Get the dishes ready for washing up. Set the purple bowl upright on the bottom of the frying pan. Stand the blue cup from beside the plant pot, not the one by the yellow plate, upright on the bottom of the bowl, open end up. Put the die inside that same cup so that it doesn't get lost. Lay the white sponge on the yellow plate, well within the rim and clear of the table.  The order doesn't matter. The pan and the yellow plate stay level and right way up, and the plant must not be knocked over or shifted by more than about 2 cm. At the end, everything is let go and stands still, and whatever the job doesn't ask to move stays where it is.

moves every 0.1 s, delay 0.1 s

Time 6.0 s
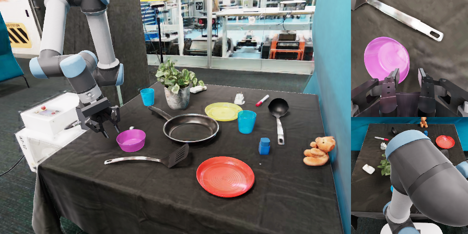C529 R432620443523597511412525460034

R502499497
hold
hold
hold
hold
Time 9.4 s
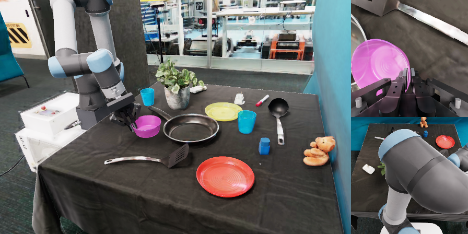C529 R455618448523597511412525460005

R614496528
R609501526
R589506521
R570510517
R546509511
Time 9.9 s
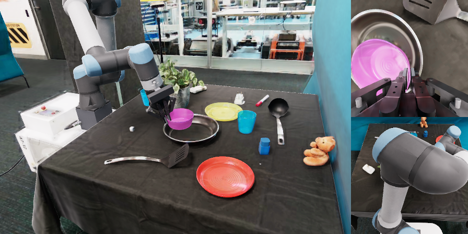C529 R488617456523597511412525460005

R527506506
R514503502
R507501500
R503500499
R502499498
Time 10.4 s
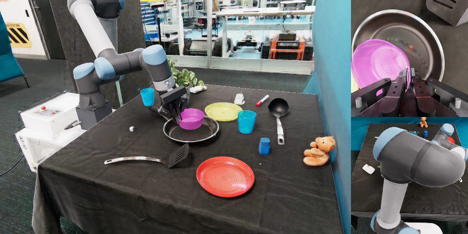C529 R496620459523597511412525460005

R501499498
R500499498
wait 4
R499507502
R499515503
R499524503
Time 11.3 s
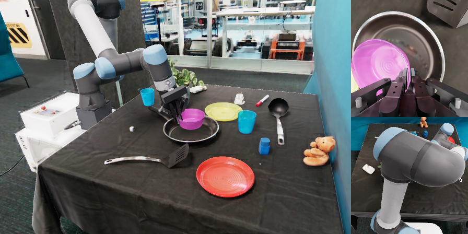C529 R497620459523597510412525460005

R499531503
R499531503
R499529503
R500524503
R500520502
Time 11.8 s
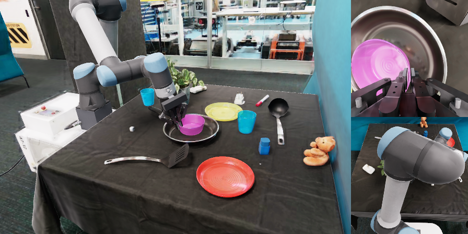C529 R497627459523597510412525459005

R500514502
R500509502
R500505502501500500519
R500503502501500500519
R500502502501500500519
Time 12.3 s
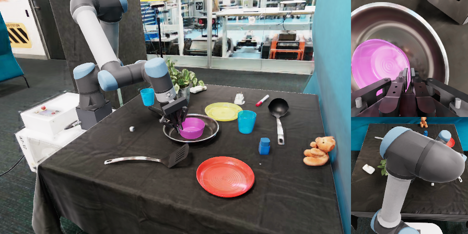C529 R497631459523597510412525459005

R500501502500500500519
R500500502500500500513
hold
hold
hold
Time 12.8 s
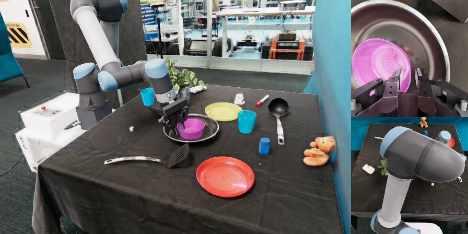C529 R496632460523597511412525460024

hold
R500498499
R500498499
hold
R498492498
R496486498
R492474499
R488465499
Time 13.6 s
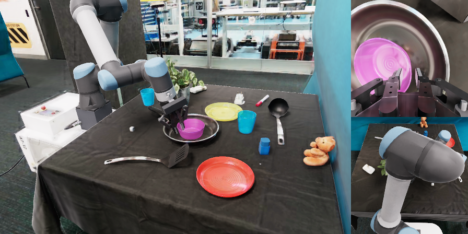C529 R496630460523597510412525460024

R476462513
R465463527
R449468548499500502500
R437473565499500503500
R429478579499500504506
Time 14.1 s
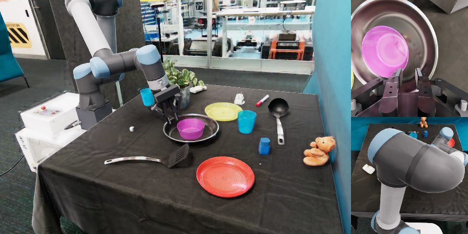C529 R488619465523597510412525459024

R425482587498500505506
R426485594498500505506
R429487598498500506506
R435487603498500506500
R440488607498500506500
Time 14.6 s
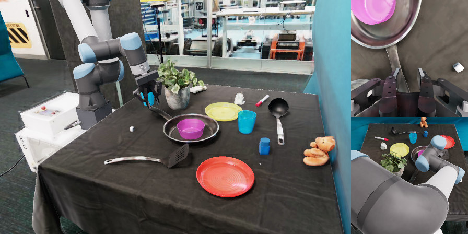C529 R467613491518598508411520459030

R448488611498500506500
R455489614498500505500
R462492610498500505500
R467495606499500504500
R474502585499500503500
